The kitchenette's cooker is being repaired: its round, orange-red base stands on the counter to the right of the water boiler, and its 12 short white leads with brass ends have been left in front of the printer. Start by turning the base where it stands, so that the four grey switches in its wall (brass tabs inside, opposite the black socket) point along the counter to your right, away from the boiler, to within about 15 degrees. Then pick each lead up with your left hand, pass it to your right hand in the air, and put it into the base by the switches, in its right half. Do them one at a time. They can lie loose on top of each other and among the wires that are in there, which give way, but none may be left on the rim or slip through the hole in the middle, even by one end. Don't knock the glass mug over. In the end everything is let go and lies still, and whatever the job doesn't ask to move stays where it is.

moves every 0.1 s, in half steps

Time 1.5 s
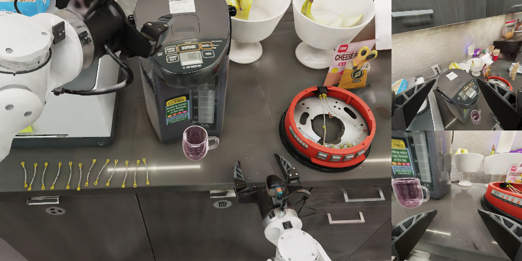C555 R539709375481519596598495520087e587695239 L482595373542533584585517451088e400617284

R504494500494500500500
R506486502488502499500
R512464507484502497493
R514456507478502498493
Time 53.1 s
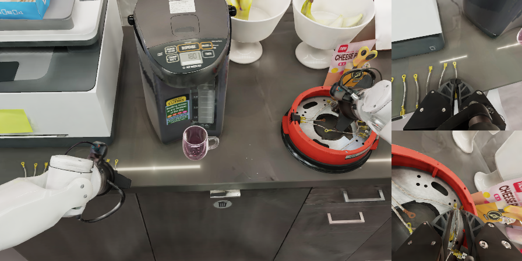C555 R594706417489575565549447569011e603619302 L450716364510584553598500481002e394635276

L498504498
L498504498
R496482496 L498488498
R493464489 L498474498
R481450481498504504500 L506456500500498494499
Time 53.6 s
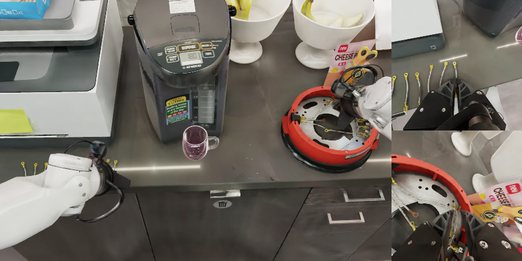C555 R593702416489575566549447569011e604617301 L450715363510585551598500481002e393634276

R474444472493506510500 L516444507503496486499
R458450467489510517500 L532438508503492480499
R452458465486514523500e522490473 L543436509502490476499
R460472473491508517500e517500481 L535452508503494482499
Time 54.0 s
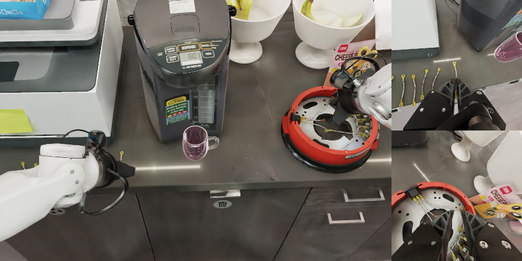C555 R586693409486579560561459568011e608612295 L457704364519583552598486487002e392632274

R458474473491508517500 L533456510503494486499
R447476462489510519500 L544456507501494484499
R443474462489510519500 L547450509503496484499
R445476462486512521506 L552450508503494482499
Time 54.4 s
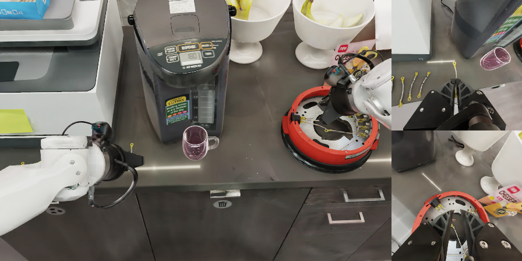C555 R577688402480582554571474566011e611611292 L465696365526580554596475491002e393631276

R445476462486514523506 L556446508504490476499
R460482475491510517500 L544458507503494482499
R460484473489510517500 L544464505501494482499
R454482465486514523500 L558460506502492478499
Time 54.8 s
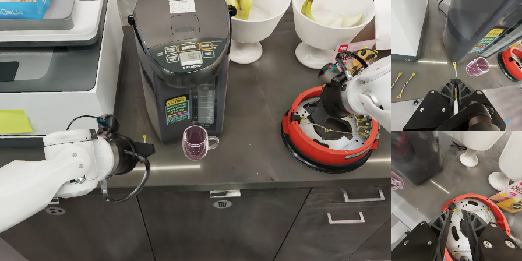C555 R568685395473583549579491560016e612611290 L474688366534575556592461497002e394631278

R462482473491508517500 L548468503503494484499
R462484473489508515500 L550474501501494484499
R454482467486514521500 L562472500500492478499
R460484473491510517500 L554476500501496482499
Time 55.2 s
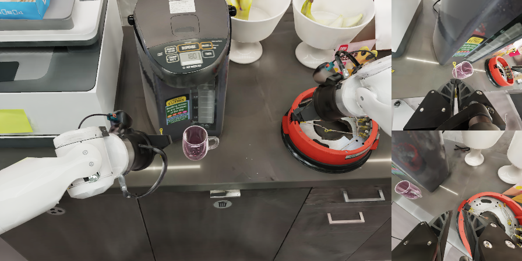C555 R560682389465583544584507553016e614611288 L485683366541570558586449502002e396631281

R464484473489510515506 L558482498501496482499
R456482469487512519506 L568482501501492480499
R460482471489510517500 L566484497501496482499
R462486469489510517500 L567488495501496484499
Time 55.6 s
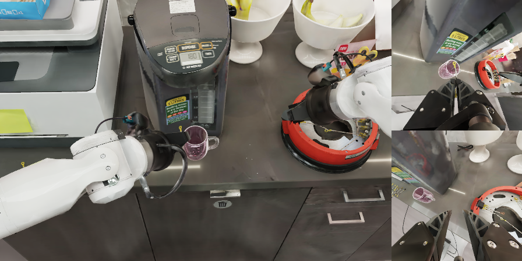C555 R552679384458581540587522545021e615611287 L496681367546564561579438506002e400633286

R456482467486512521500 L570490497501494482499
R462484471489510517500e503488490 L567492495501498484499
R458484469491510515500e501486490 L565494494501498484499
R448486462489512517500 L568492497501494482499
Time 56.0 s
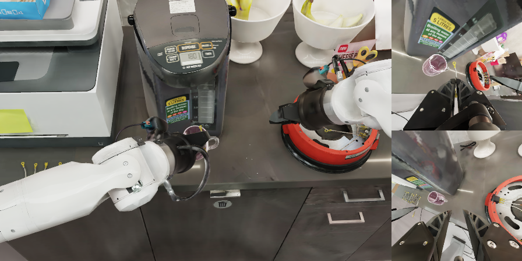C555 R545675379452579538586536536021e615610285 L507680366550559563572431508001e404636291

R445486460489510517500 L566492497499494484499
R452492469487510517506 L568492497499496484499
R458498475487510519506 L568490499501496482499e538532527
R467502482489510515500 L562492496501496484499e536532525
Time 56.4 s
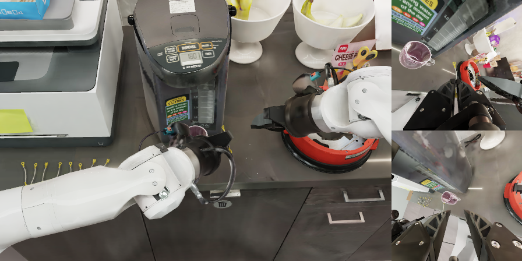C555 R534673372443574536582552524026e616610284 L521679366554552566562422511001e411641297

R481506485491506507500 L538496499499496490499
R482516495496502504500 L524496500
R480522503 L516494503500498496499
R480524503498500502500 L514494501
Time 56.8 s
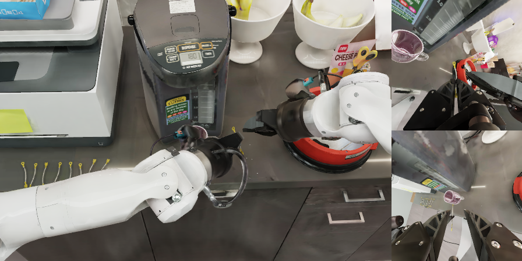C555 R530675372441573535581555521026e615610286 L526679365555551566559420513001e415643299

R484516505498502502500 L510494503502500496499
R488514503 L510494503
R488512503498500502500 L508496503500498496499
R488512503 L508494503
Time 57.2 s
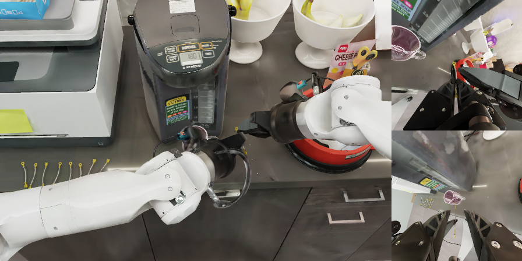C555 R527678373441573534580556519026e613610288 L528679365556550567557419513001e416644300

R490510503498502502500 L508494503
R488510501 L508494503502498498499
R494506502 L504494502
R498502500
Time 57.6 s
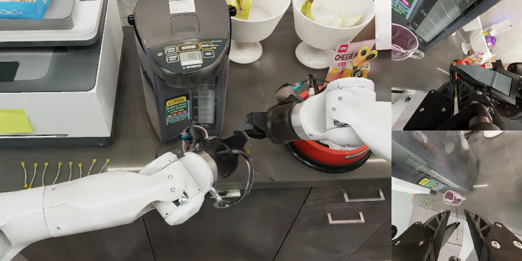C555 R526679373441573534580557518026e612610289 L529678365556549567556418513001e417644300

hold
hold
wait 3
R498502498500500500488
R498504498500500500488
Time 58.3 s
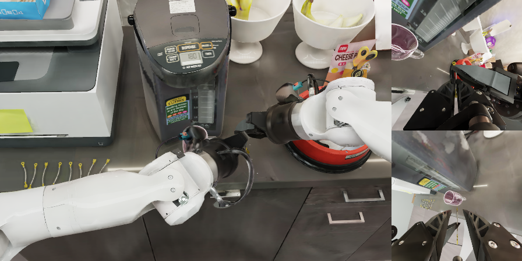C555 R526679373441573535580557518019e612610289 L529678365556549567556418513001e417644300

R498504498500500500478
R498502498500498500484
R498500498500498500495
hold
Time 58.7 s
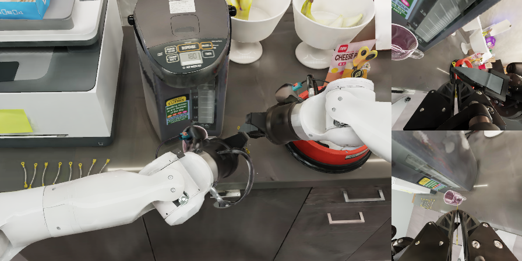C555 R526680373440573534580557519001e612610289 L529678365556549567556418512001e417644300

hold
hold
L500500502500500500514
L500500500500500500512
R510500507504498496500 L491492489500500500509
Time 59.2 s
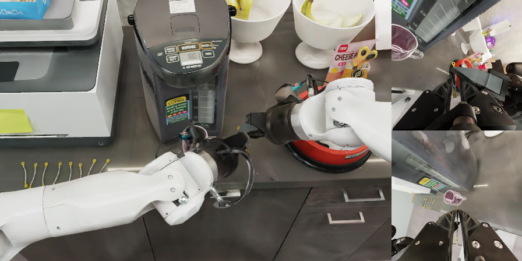C555 R526680373441573534580556519001e612610290 L529678365556548568556418512012e416644300

R521502515507494492500 L479484479
R538500529509492487500 L455488481499504508500
R550500538513490481500 L437494488499508518500
R551498540514488479500 L424500501501508518500
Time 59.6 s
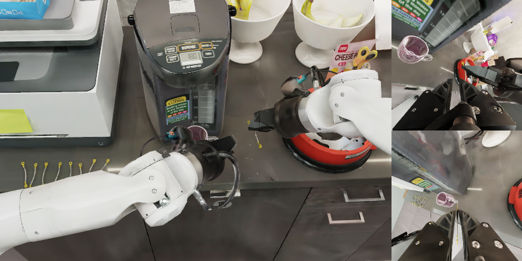C555 R533680378446576535584545530001e612610290 L520676361555553565563423510012e410640295

R550498538513488481500 L421504507501506516500
R544496537513492483500 L425510509501504514500
R544498535511492483500 L427512511501506516500
R546500533511490483500 L425514511501506518500
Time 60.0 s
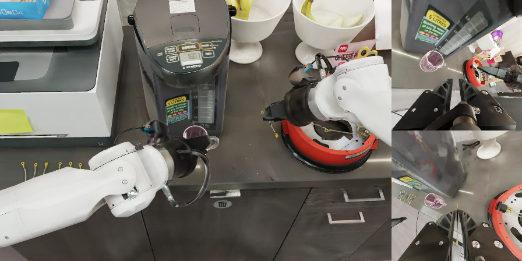C555 R542680385453580538586531541001e610609292 L506677363552558562571430505012e402637288

R546500533511490483500 L425512515501504516500
R546502531511490483500 L425514513499506518500
R546500535513490483500 L423516513501508520500
R546502533511492483500 L425514513501506518500
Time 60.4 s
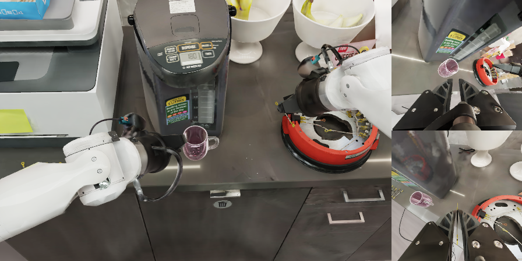C555 R550680391460581542585518549000e609608293 L494680364548564560579439501012e397634282

R546500533511490483500 L427520509501506520500
R550500536511488481500 L425524509500508522500
R548500533511492483500 L433524505499508520500
R548504535511492483500 L433526505501508520500
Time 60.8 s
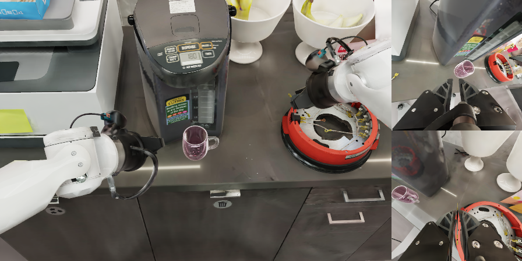C555 R559680398468583546582500557000e607607294 L479684366542571557588453494012e394632277

R553506538513488481500 L432532501500510522500
R550506532511490483500 L440530500499506518500
R550512528511492483500 L442532500499506520500
R552516532513488481500 L438538498500510524500
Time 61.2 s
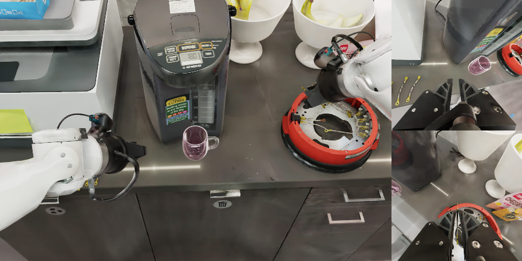C555 R569681405474582551576484564000e606607296 L467690366534577555594467488012e392632274

R546516525511490485500 L444534496501508520500
R546518523509492485500 L444536496499508516500
R546522523511490481500 L438542496499508518500
R545524519511490483500 L440540494499506518500
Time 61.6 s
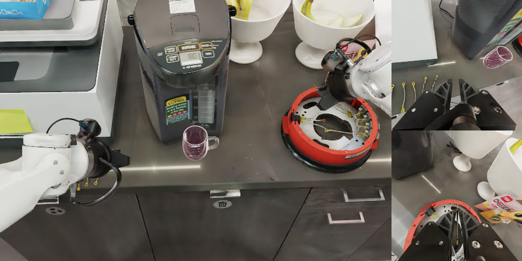C555 R577685410480580556567470567000e605608297 L456697366527580554596480481012e391632270

R545528517511490483500 L444542492497508518500
R547530517511490483500 L444542494499508518500
R543532515509492485500 L448542494499506516500
R529520510507496490500 L468530492497504510500
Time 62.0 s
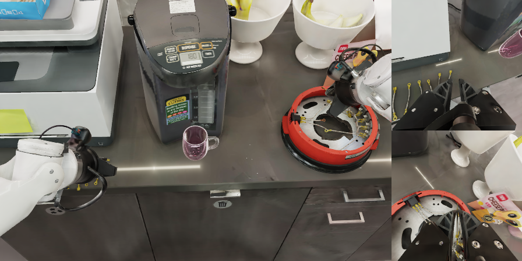C555 R585690413484578561559458569000e605610298 L446703365520583552597492476012e390633268

R525518510505496490500 L480526495497502508500
R525516510507496490500 L486524495497502508500
R528518508507496490500e506518500 L490526495498502506500
R522514506504496494500 L494522496500502504500
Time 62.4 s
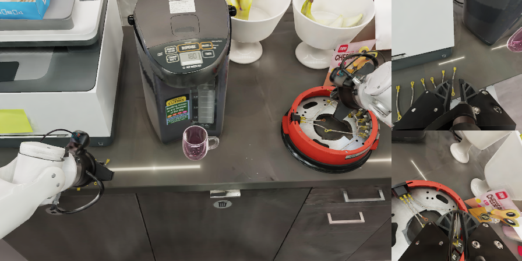C555 R589694414487577563553452570000e605612299 L444707365517584552597496474012e390633269

R516510507502498496500 L494520496498502504500
R516506507504498496500 L494518496
R514508507504498496500 L496516498498502504500
R518510505502498494500 L494516496
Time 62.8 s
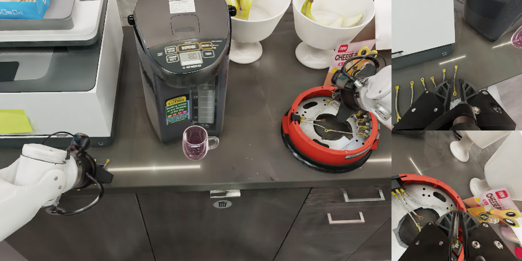C555 R591695416488575565550449570000e605614299 L443709365516584551596499473012e390634269

R518510505502498494500 L494516496500502504500
R510504503 L496512496
R508502501 L498508496
R504500500 L500504498
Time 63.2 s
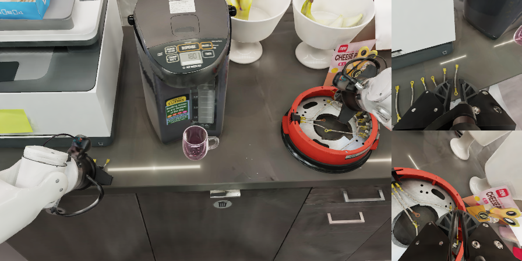C555 R593696416489575565549447570000e605614299 L442710365515584552596500472012e390634269

R504500500 L500504496
R504500500 L500506496
R504500500 L498506498
L500504498
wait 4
R504514502 L498510502500504500500
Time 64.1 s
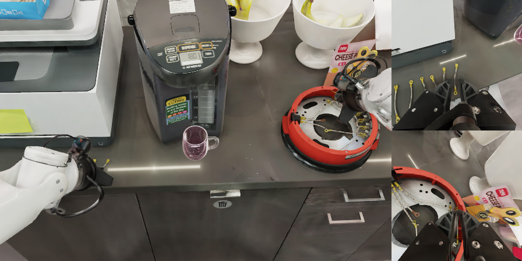C555 R593697416489575565549447569000e605615300 L443711364515584551596500472012e390634269

R506530504 L498522504500506500500
R502538504 L496524504
R498534504 L500520502498504500500
R498524504 L500514502
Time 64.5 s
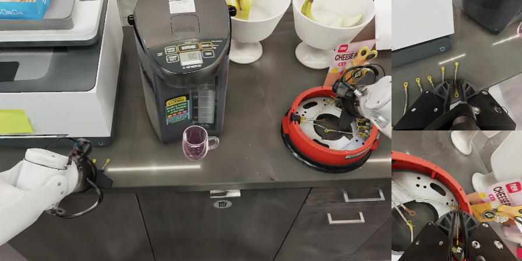C555 R594703417489575565549447569000e604618301 L442715365517585550595500469012e391635270

R498518504 L500510502
R496508504 L500506500
R496506504 L500504500
R496502504500500502514 L500504500500500500488
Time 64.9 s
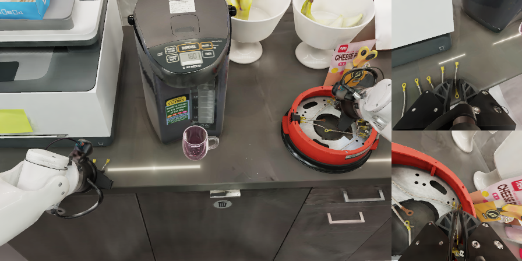C555 R595706417489575565549447569002e604619302 L442716365517585550595500469009e391635271

R496500502500500500510 L500504500500500500487
R494498502500500500507 L498504498
R492498499 L498504498
R492500499 L498504498
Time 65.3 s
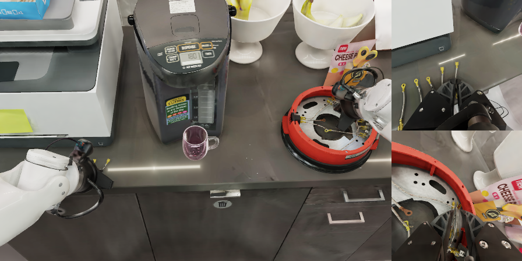C555 R595706417490575565549447569011e604619302 L442716366517585551595500469002e391635271

R492500501 L498504498
R490482495 L498488498
R489464489 L498472498
R483448481498502506500 L510454501501496492499
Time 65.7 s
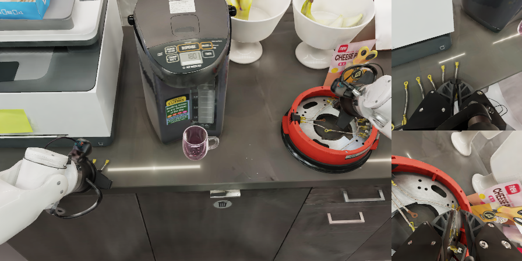C555 R593701416489575565550448569011e605617300 L442714364517585549595499469002e391635270

R476444472495506510500 L524440508503492486499
R464452467491510515500 L540440507501490482499
R454462465486512521500 L552440506502490478499
R462472473489510519500e515498483 L548452507503494482499
